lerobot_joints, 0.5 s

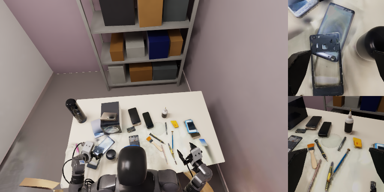R joints 12 -16 -71 -41 24 49 79, 169 -268 201, 88 40 -27, 41 -91 -3, 82. L joints 11 59 40 -31 -32 74 -47, 210 265 106, 51 -33 -79, -41 -91 11, 82. Camera -107 -44 1135, 57 -1 -82, -6 -100 -3
{"right_j1.pos": 12.0, "right_j2.pos": -16.2, "right_j3.pos": -70.8, "right_j4.pos": -40.7, "right_j5.pos": 24.4, "right_j6.pos": 48.7, "right_j7.pos": 79.4, "right_grip.pos": 100, "left_j1.pos": 10.7, "left_j2.pos": 59.3, "left_j3.pos": 39.7, "left_j4.pos": -31.4, "left_j5.pos": -32.1, "left_j6.pos": 74.2, "left_j7.pos": -46.8, "left_grip.pos": 100}

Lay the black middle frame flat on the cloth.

{"right_j1.pos": 12.0, "right_j2.pos": -16.2, "right_j3.pos": -70.8, "right_j4.pos": -40.7, "right_j5.pos": 24.4, "right_j6.pos": 48.7, "right_j7.pos": 79.4, "right_grip.pos": 100, "left_j1.pos": 7.1, "left_j2.pos": 69.9, "left_j3.pos": 19.3, "left_j4.pos": -20.3, "left_j5.pos": -43.5, "left_j6.pos": 73.7, "left_j7.pos": -24.9, "left_grip.pos": 100}
